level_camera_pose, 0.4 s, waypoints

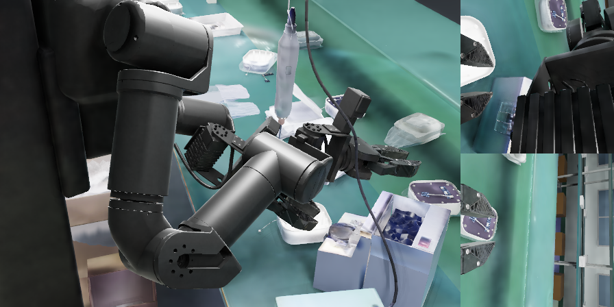R 353 599 961, 88 30 36, 38 0 -92, 34. L 159 686 901, 83 52 -20, -23 0 -97, 35. Camera 754, 0 51 86, 100 0 0
R588650490588530536538500408034 L540672475583552480477500403035

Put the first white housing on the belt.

L539678475583553481477501403034
